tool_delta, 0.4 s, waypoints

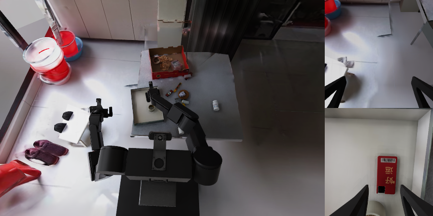R -59 1209 717, -7 95 30, 98 1 21, 46. L -393 1155 609, 0 62 78, 100 3 -2, 99. Camera 1255, 1 88 47, 100 -1 0

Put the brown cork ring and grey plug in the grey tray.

R518560468498504504511 L500500500500500500499
